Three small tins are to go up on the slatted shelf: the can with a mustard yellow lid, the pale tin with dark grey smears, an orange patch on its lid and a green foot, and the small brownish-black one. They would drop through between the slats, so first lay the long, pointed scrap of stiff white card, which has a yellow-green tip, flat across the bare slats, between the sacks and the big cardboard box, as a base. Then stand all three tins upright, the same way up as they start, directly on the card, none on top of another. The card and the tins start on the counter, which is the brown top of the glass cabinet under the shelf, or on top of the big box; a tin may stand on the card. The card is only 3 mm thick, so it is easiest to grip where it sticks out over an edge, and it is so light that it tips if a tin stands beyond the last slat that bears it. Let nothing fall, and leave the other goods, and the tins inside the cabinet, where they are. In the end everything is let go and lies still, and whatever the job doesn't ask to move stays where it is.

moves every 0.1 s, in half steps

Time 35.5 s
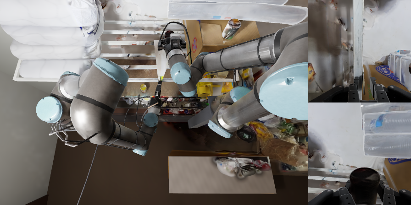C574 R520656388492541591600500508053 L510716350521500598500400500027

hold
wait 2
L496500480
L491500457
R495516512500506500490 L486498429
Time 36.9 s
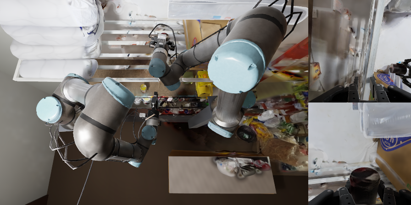C574 R515677403518544588598500480053 L503727334511503599485401504033

R480628603504546498490 L459646539481460440531
R483614593504542498490 L458656551481456438534
R487604585506536498490 L459660559483456436531
R490588571506530496490 L461654559485458439534
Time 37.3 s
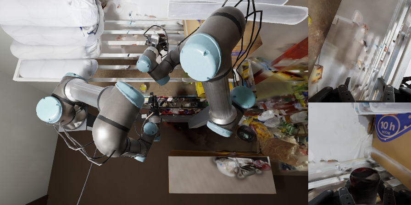C574 R512691415534542584593500463053 L498745340496510599460409507063

R493574562506526496490 L465648559486460443531
R495552542504518498490 L470632556488464449519
R498534526504512498490 L472618550490468453515
R499518514502506500490 L477600542491472461500
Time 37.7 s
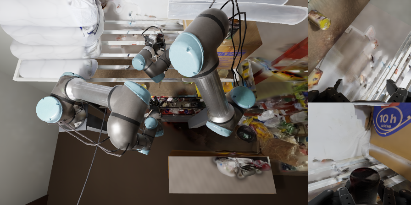C574 R512699420541540582589500455053 L494761347484517597440420504088

R499510508 L481584537493476467500
R500504504 L486558525496482476500
L491538515497488484500
L495522508499494492500
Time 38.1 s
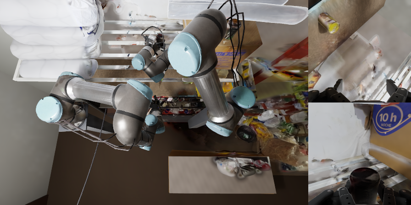C574 R512699421542540582589500454053 L492769350478521595431427501088

L498512504
L498506502
hold
hold
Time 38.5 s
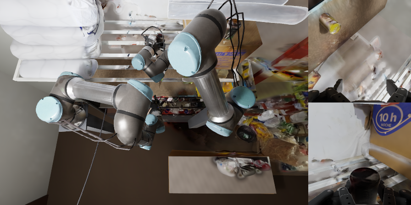C574 R512699421542540582589500454053 L492770351478522595430428500088

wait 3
R500512500
R500522500
R500532500
R500538500
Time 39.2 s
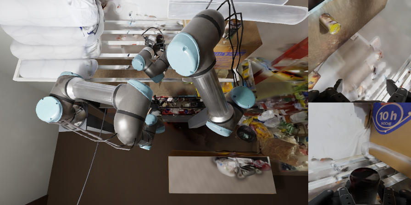C574 R512701421542540582589500454053 L492770351477522595430428500088

R500534500
R500530500
R500520500
R500514500
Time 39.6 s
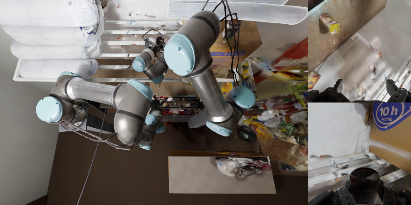C574 R512705421542540582589500454053 L492770351477522595431428500088

R500508500500500500524
R500506500500500500524
R500504500500500500524
R498502500500500500524
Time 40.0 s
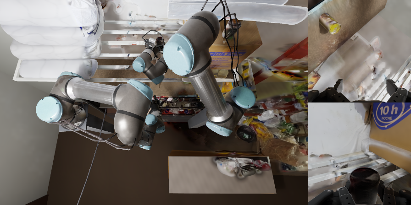C574 R512706421542540582589500454061 L492770351477522595431428500088

R498502500500500500523
R498502500500500500507
R500500500
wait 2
R490490479
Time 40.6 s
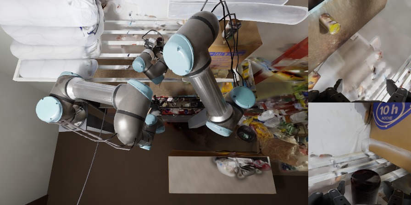C574 R512706421542540582589500454077 L492770351477522595431428500088

R479480458
R469464435
R462450417498500502500
R473426410492500505500
